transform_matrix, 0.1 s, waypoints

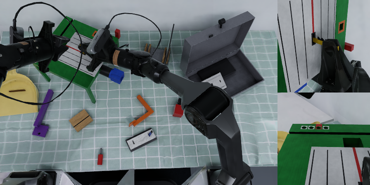R 424 168 198, 39 89 -24, 92 -40 -1, 2. L 386 203 279, 64 -42 -64, 57 -30 77, 20. Camera 0 2 847, 37 -3 -93, -1 -100 3
right matrix: 0.104 0.915 0.390 0.424 0.221 -0.403 0.888 0.168 0.970 -0.006 -0.244 0.198; gripper: 0.002
left matrix: 0.515 0.566 0.644 0.386 0.856 -0.295 -0.424 0.203 -0.050 0.770 -0.636 0.279; gripper: 0.020

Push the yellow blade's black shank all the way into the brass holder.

right matrix: 0.111 0.914 0.390 0.424 0.214 -0.406 0.889 0.166 0.970 -0.015 -0.241 0.175; gripper: 0.000
left matrix: 0.516 0.565 0.644 0.385 0.855 -0.293 -0.428 0.203 -0.052 0.771 -0.634 0.280
